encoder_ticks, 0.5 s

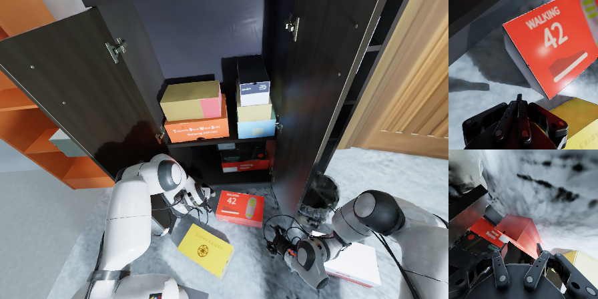R joints -13 75 21 -122 145 121 -66, 426 -31 118, 61 62 -49, -78 35 -52, 73. L joints 18 67 -9 -108 -28 166 74, 497 350 75, -3 -28 -96, -53 -81 25, 0. Camera 48 2 1218, 64 25 -73, 24 -96 -12
1905,2896,2285,655,3697,3423,1296,73,2252,2805,1947,824,1724,3941,2894,0

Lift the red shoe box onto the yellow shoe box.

1932,2996,2287,791,3712,3430,1296,74,2252,2807,1946,824,1724,3944,2894,0
